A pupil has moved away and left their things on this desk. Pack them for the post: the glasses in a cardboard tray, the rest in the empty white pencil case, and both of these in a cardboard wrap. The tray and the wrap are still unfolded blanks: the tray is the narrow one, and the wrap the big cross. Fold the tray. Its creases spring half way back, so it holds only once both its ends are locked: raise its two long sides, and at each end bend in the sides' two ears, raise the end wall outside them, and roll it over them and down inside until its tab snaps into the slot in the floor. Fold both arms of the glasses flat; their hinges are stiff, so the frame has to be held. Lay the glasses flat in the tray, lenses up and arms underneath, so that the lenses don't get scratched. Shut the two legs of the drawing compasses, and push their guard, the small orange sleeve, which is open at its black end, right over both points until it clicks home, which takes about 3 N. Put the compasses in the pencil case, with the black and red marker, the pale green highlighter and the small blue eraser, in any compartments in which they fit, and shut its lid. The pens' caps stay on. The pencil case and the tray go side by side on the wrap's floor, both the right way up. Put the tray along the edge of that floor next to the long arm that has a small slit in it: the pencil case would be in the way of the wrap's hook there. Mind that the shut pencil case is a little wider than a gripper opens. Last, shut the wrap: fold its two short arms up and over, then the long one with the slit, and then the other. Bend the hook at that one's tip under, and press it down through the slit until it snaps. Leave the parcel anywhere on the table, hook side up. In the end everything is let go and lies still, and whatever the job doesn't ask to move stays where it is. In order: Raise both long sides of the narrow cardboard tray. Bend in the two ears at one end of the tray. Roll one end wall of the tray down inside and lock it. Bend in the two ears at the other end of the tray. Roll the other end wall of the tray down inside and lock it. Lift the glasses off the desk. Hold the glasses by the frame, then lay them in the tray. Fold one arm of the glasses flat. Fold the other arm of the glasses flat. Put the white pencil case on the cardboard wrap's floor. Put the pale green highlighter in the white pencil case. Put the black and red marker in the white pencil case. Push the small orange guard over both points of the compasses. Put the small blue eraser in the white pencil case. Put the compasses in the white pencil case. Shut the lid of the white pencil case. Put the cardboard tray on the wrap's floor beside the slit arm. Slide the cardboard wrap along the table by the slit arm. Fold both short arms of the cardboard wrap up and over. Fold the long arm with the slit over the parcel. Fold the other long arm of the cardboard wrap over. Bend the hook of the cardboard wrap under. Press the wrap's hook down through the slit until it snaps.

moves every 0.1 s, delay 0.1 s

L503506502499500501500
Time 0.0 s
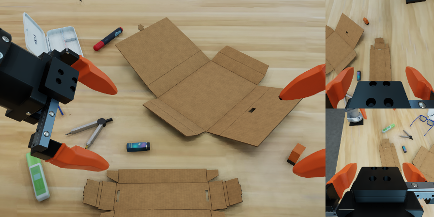C546 R534557299428568511483497401091 L487564307565575513502481598091

L512522509495500503500
L520544517490501505500
L523564523486501506500
L520577527482499506500
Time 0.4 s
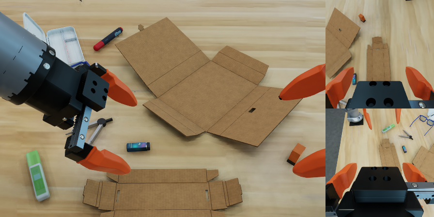C546 R534557299428568511483497401091 L495579312562579503505493600091

L513584526480498506500
L505584523481498505500
L499575516482497503500
L495559510485497502500
